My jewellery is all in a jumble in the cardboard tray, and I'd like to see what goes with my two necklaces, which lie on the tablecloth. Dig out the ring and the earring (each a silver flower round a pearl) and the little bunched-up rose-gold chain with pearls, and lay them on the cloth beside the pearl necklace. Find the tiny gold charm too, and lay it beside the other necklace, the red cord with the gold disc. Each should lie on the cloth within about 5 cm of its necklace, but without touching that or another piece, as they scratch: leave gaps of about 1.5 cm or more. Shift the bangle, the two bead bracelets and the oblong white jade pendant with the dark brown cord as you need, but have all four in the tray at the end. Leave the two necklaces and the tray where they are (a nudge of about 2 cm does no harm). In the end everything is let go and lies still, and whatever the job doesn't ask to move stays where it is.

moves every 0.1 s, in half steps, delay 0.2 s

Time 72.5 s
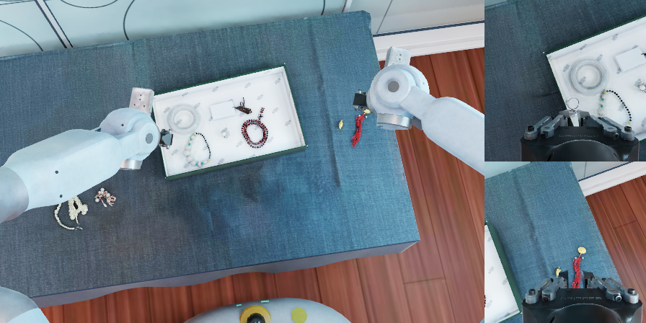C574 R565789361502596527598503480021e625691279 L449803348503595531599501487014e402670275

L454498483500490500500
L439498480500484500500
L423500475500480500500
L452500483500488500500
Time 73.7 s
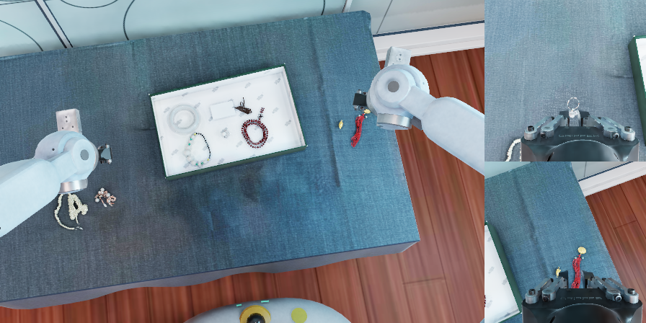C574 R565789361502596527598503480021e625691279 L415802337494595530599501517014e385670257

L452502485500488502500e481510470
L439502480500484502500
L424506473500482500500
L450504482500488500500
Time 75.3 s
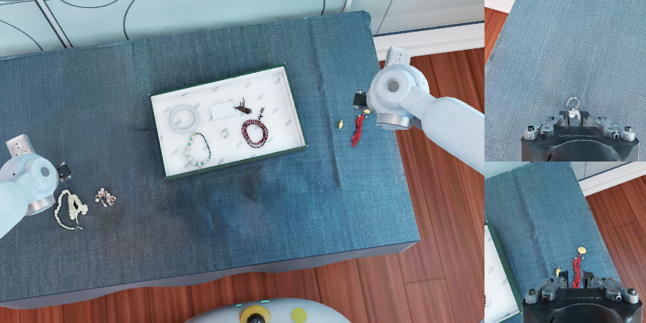C574 R565789361502596527598503480021e625691279 L391815328486595527590501543014e380678248

L496512499
L498506500
hold
hold
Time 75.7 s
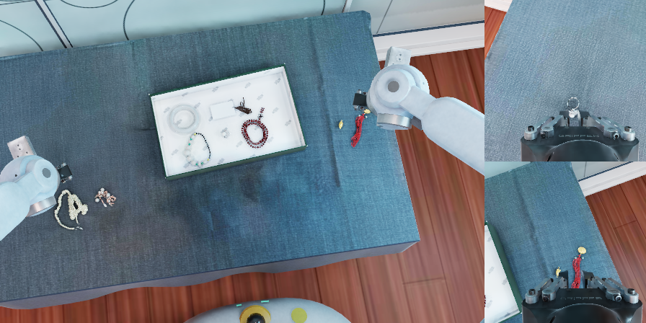C574 R565789361502596527598503480021e625691279 L391817328486595527590501543014e380680249

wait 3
L498500500500500500514
L498500500500500500512
L500500500500500500508
hold
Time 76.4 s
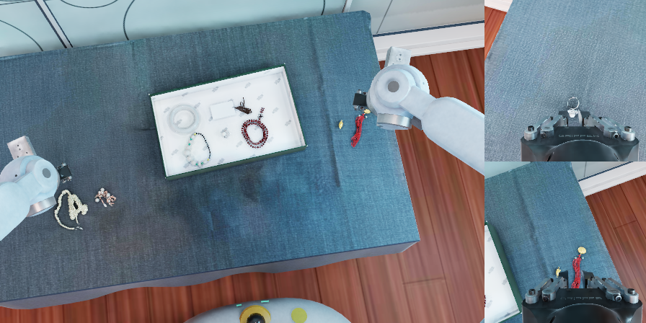C574 R565789361502596527598503480021e625691279 L390817328486595528590501543020e380680249

hold
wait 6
L502478500500502500505
L506454501500506500505
L520430510504520501500
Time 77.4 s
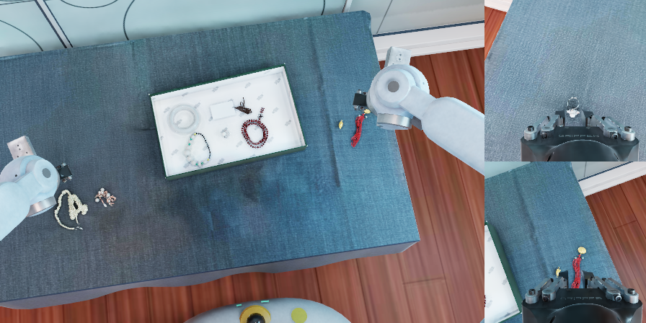C574 R565789361502596527598503480021e625691279 L391817328486595527591501542026e380679248

L538420514504532499500
L560450514502530498500
L568478517504526499500e500502500
L565496511502524498500e503510507
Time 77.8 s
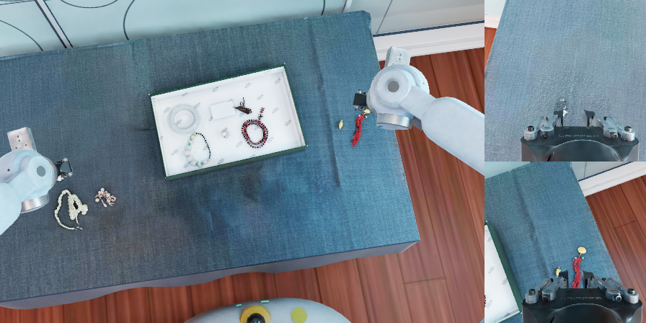C574 R565789361502596527598503480021e625691279 L396804330490595531596501527029e378674244

L565498513502522498500
L568500515502526500500
L568500515502524498500
L563502512502524498500
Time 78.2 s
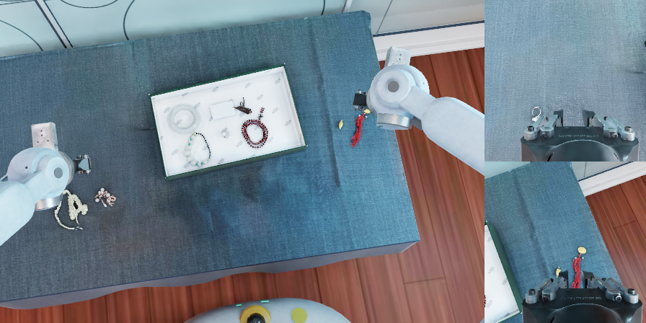C574 R565789361502596527598503480021e625691279 L409802334496594535600501510029e379674246

L567502513502526500500
L563504510500522500500
L563504510500524498500
L565502513502526500500
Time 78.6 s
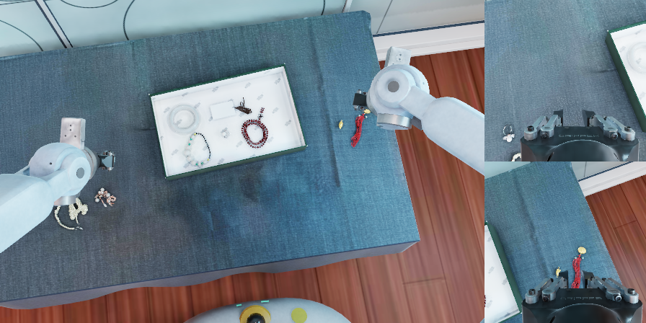C574 R565789361502596527598503480021e625691279 L422802338502593537600501492029e382674252

L557502513502522500500
L561504512502522500500
L560504514502524500500
L559504511500524500500
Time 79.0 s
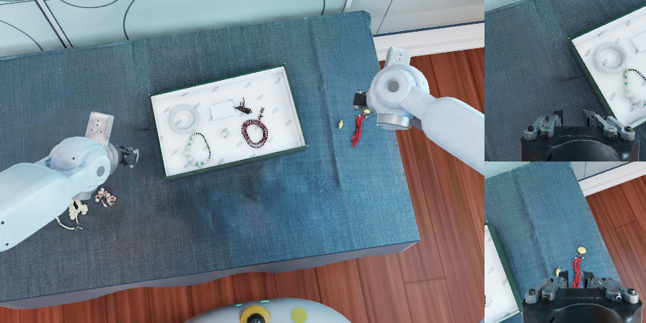C574 R565789361502596527598503480021e625691279 L436802341509592538597501474029e386674258

L555502513502522500500
L562502516502524500500
L559502513502522500500
L556502515502524500500
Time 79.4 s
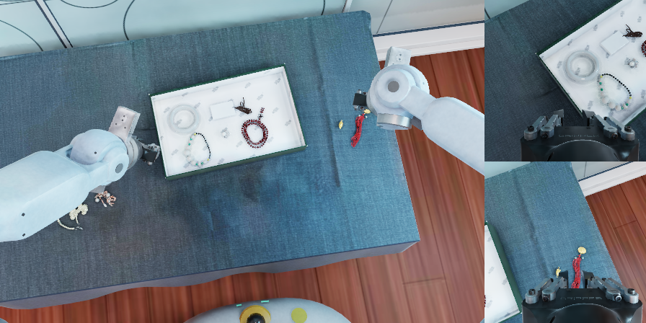C574 R565789361502596527598503480021e625691279 L449802344516592537591501457029e391674264

L560504514502526500500
L554504515502522500500
L554504515502522500500
L560504518502524500500
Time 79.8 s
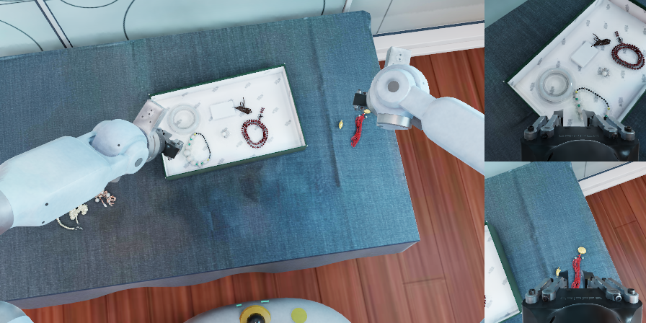C574 R565789361502596527598503480021e625691279 L462802347523591535581502442029e397675271

L558502515502522500500
L550506514504520501500
L544510513502520500500e541496528
L539512510500516500500e540496526
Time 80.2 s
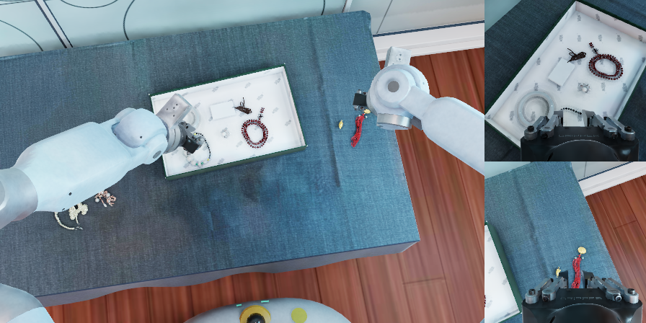C574 R565789361502596527598503480021e625691279 L475802351529590532570503429029e405675277

L526506513504512503500
L514502511502508502500
L509510504500508500500
L503516505502508500500
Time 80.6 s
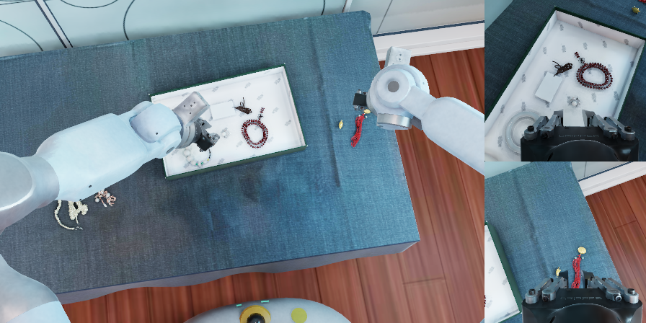C574 R565789361502596527598503480021e625691279 L483804352532590530562504422029e411675282

L502520500
L504516499500504502500
L502514500500506502500
L502514500
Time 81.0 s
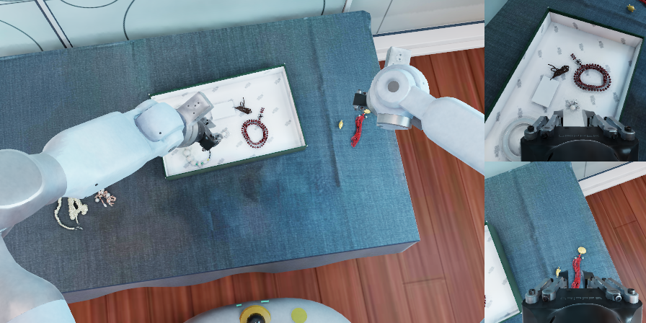C574 R565789361502596527598503480021e625691279 L485806353533590529558505419029e414677283

L500514500500504500500
L502514500
L498510502
L498504500
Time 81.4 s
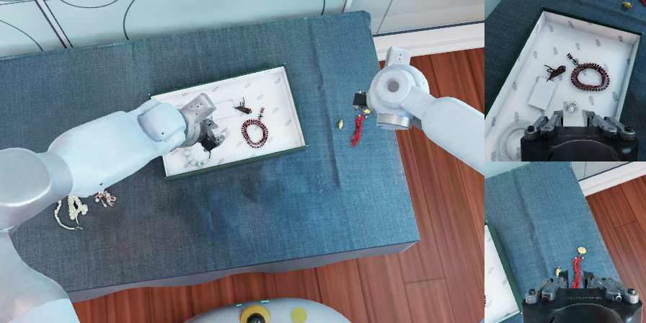C574 R565789361502596527598503480021e625691279 L486808353534590528555505417029e415678284

hold
hold
L502512502500516500500
L505524505500526500500
L497520507502516502500
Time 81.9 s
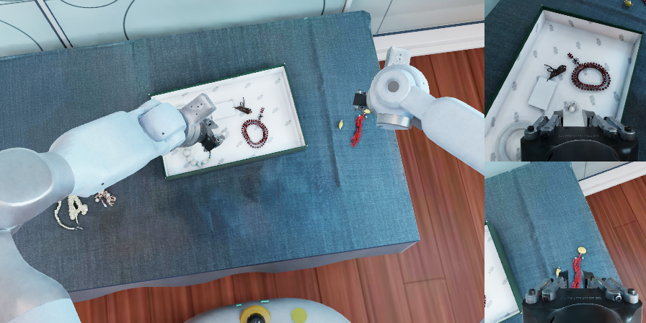C574 R565789361502596527598503480021e625691279 L486809353536589527553505415029e416679284

L497516506500508502500
L501516504500508500500
L503516505500508500500e504524499
L500514502500506502500e500522498
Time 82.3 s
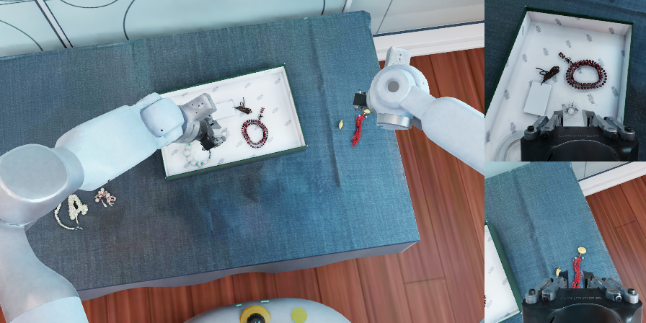C574 R565789361502596527598503480021e625691279 L487813354538589523543505410029e420681286

L503508505
L501508506
L506510503
L507510503
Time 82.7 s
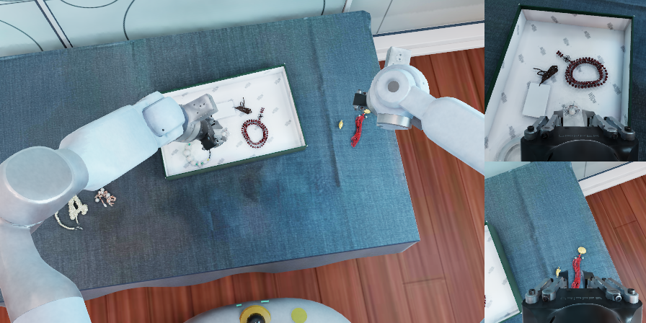C574 R565789361502596527598503480021e625691279 L487815355538590522539505408029e421684286

L504506503
hold
hold
hold
